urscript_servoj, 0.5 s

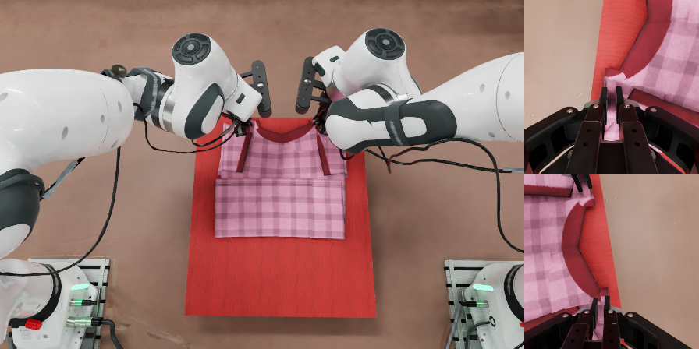R joints 57 16 -10 -130 19 157 -51, 407 -100 112, 8 22 -97, 98 -18 4, 11. L joints -66 20 19 -127 -27 156 56, 410 77 108, 9 -23 -97, -99 -14 -6, 11. Camera -48 24 1033, 32 2 -95, 0 -100 -2
servoj([0.9910, 0.2851, -0.1815, -2.2635, 0.3394, 2.7393, -0.8822]) # right
rq_move(223) # right
servoj([-1.1516, 0.3518, 0.3329, -2.2084, -0.4684, 2.7141, 0.9727]) # left
rq_move(222) # left

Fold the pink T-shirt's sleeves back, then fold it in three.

servoj([1.1176, 0.0046, -0.2701, -2.5015, -0.1439, 2.9011, -0.4517]) # right
rq_move(255) # right
servoj([-1.3578, 0.0554, 0.4974, -2.4539, 0.0259, 2.8712, 0.5521]) # left
rq_move(254) # left
